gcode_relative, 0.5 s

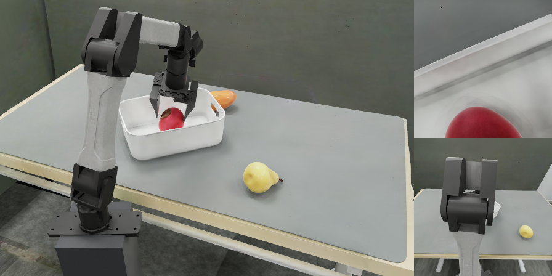R 352 -146 65, 28 15 -95, -5 -99 -16, 74. Camera -660 -248 666, 83 0 -56, 0 -100 -1

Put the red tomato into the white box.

G91 G1 X1.3 Y0.5 Z77.0 A0.0 B0.0 C0.4 S74.0
